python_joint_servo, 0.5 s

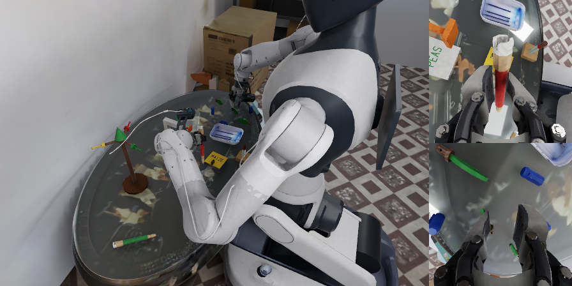R joints -18 -25 -14 -68 -135 -36 -50, 411 -419 87, 2 29 -96, 73 64 21, 31. L joints 65 -57 -45 -97 28 -33 -49, 379 10 215, 6 -81 -58, -92 -27 29, 15. Camera -47 700 958, 34 -64 -69, -89 -47 0
right.servo_j([-0.307, -0.428, -0.243, -1.185, -2.355, -0.636, -0.869])
right.gripper.move(0.031)
left.servo_j([1.135, -0.998, -0.788, -1.689, 0.482, -0.573, -0.859])
left.gripper.move(0.015)

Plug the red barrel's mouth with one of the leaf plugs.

right.servo_j([-0.258, -0.524, -0.331, -1.056, -2.539, -0.538, -0.968])
right.gripper.move(0.030)
left.gripper.move(0.000)
